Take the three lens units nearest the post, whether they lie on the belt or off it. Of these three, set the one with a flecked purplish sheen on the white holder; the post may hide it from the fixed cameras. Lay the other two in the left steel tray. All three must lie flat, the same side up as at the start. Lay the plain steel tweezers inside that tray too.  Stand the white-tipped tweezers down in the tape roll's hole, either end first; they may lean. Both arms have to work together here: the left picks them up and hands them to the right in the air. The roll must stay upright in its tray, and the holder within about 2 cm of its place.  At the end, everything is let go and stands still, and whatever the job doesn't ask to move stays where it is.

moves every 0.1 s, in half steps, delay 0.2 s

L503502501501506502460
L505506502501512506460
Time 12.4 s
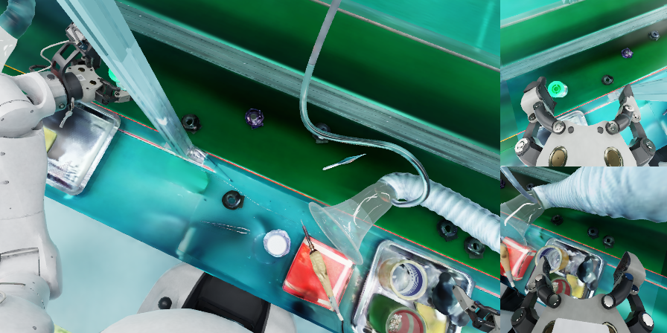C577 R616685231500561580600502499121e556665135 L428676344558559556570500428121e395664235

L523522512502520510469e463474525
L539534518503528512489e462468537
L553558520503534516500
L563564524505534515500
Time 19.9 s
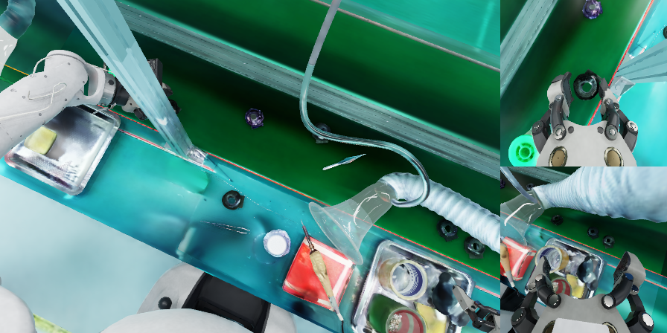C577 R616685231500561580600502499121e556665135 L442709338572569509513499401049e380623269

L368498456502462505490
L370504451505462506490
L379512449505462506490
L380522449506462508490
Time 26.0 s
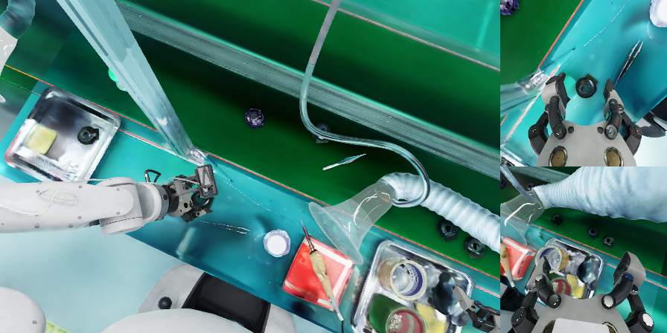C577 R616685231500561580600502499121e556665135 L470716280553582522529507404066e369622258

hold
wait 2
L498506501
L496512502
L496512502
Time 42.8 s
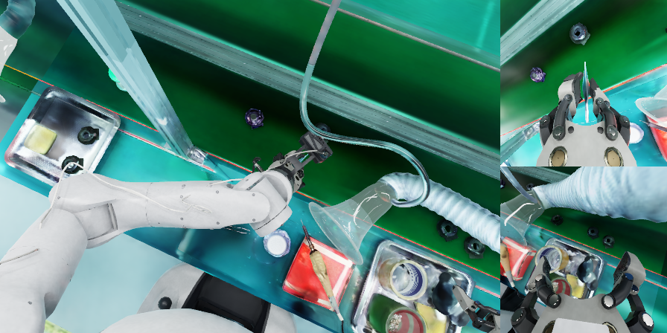C577 R616685231500561580600502499121e556665135 L524706298535578551565518427011e421656263

L365504464499478494490
L362506470500478496490
L360504477503476497490e387482415
L362504481502476495490e392474402
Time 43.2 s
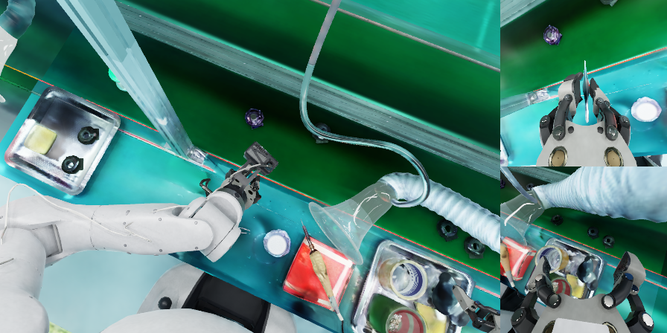C577 R616685231500561580600502499121e556665135 L496706291529577556577516438011e397657253

L359508484499474494490
L354508493501474497490
L356504506499474498490e418434416
L356504512499472498490e431436406
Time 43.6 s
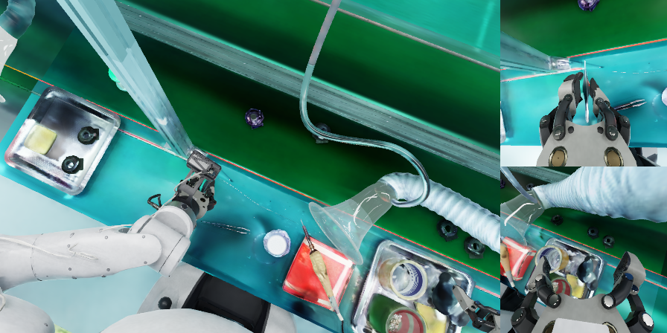C577 R616685231500561580600502499121e556665135 L469708288522575562587514453011e376649237

L355500524499468498490
L356500530500468500490
L362494545501470502490e478460422
L363496551499468503490e494482417
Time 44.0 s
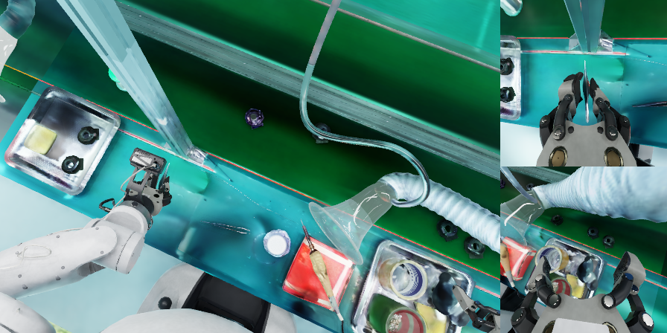C577 R616685231500561580600502499121e556665135 L441709291511576565595512471011e363637222

L361496562500464500490
L367494571500464500490
L373496579499464503490
L378498584499464503490e518536505
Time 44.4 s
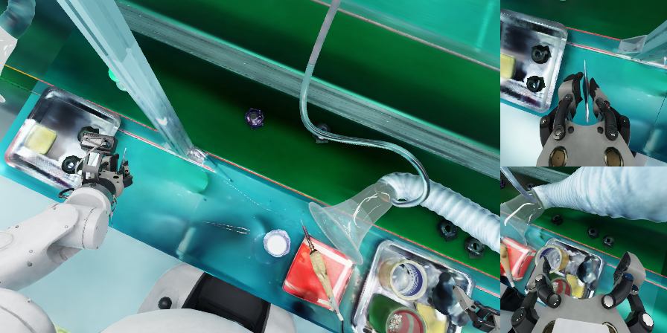C577 R616685231500561580600502499121e556665135 L414709301496577564599512492011e361633210

L382500588499464503490e524548520
L384504589499462503490
L393510590499462503490
L399518587500464504490
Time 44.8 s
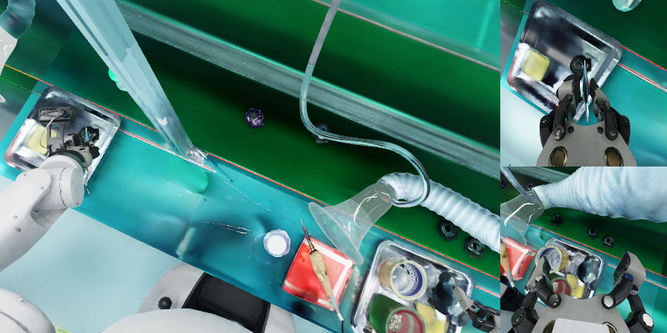C577 R616685231500561580600502499121e556665135 L390711316479579558598514517011e364638213

L420530571499468503490e539548562
L438538557496472502490e544550555
L466542537497478499490
L482538528500486500490
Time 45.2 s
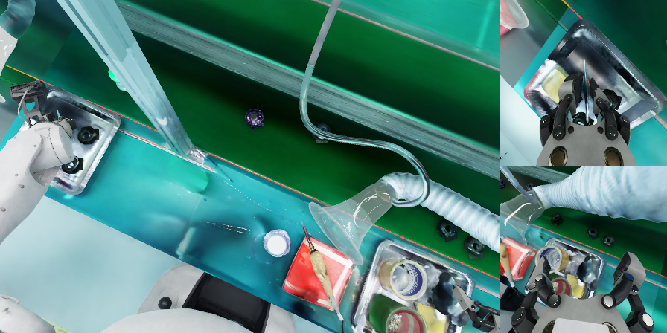C577 R616685231500561580600502499121e556665135 L370716330463579549590518539011e369645224

L496526515500492500490
L501516506
L502504505e517516499
L503504501e514514496
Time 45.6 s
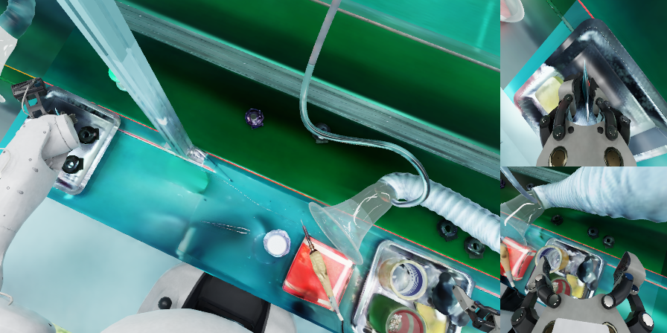C577 R616685231500561580600502499121e556665135 L366723334458579545586519547011e375651230

L504504500
L504502500
L504502500
L504504498
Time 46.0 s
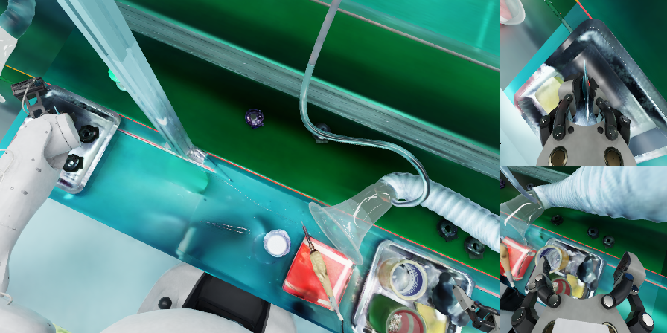C577 R616685231500561580600502499121e556665135 L366723335458579545586519547011e376652230

L504502498
L504502500
L504502500499498498540
L504502498499498498540
L504486498502504499540
L506474495502508499530
L518452487505512502517e486494465
L530432484508516503508e486492454
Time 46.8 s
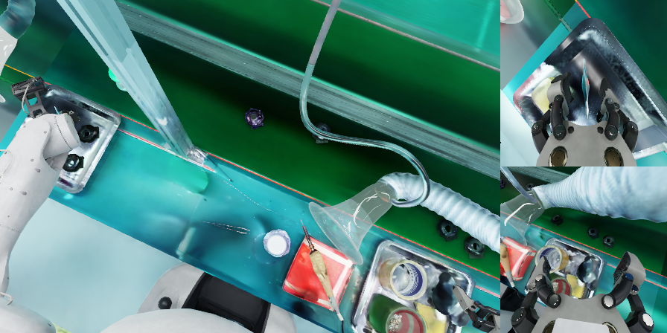C577 R616685231500561580600502499121e556665135 L367722334459579545587518546055e376652228

L562440463512520501500
L582448448512524501500
L602464434511526500500
L606470433512526501500e512504420
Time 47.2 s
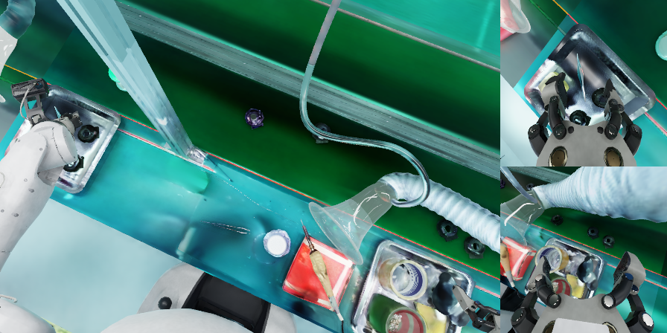C577 R616685231500561580600502499121e556665135 L376711329465576554592517536067e373650219

L613480429512524501500e526510420
L617488428511524500500
L619488433511524500500
L619490433511522500500e532508444
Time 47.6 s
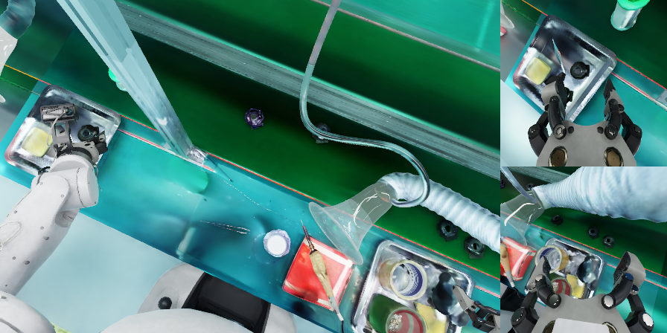C577 R616685231500561580600502499121e556665135 L398706315475571566597516520067e375650204

L624490440511520500500e544520447
L628494443507518497500
L631492454507518497500
L632490462508516499500e566538477
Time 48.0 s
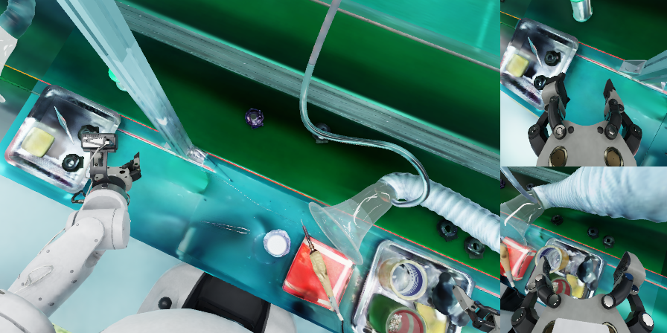C577 R616685231500561580600502499121e556665135 L421705303484566574599516507067e381652194

L636490476504514498500e593552478
L638494486500510496500
L636490514500508496500
L634492530497506497500e616554538
